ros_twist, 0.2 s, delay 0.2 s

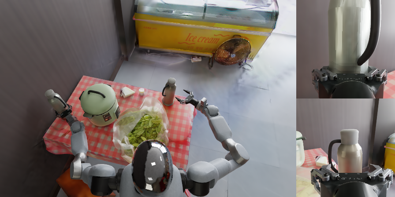R 689 -244 242, 71 69 -17, 70 -72 0, 101. L 631 754 134, 71 69 -11, 70 -72 1, 94. Camera -130 13 1384, 56 0 -83, 0 -100 0

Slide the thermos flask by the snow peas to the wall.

right_twist: {linear: {x: 0.004, y: 0.004, z: -0.002}, angular: {x: 0.00, y: 0.00, z: 0.00}}
right_gripper: {position: 0.102}
left_twist: {linear: {x: 0.008, y: 0.008, z: -0.003}, angular: {x: -0.01, y: -0.04, z: 0.06}}
left_gripper: {position: 0.053}
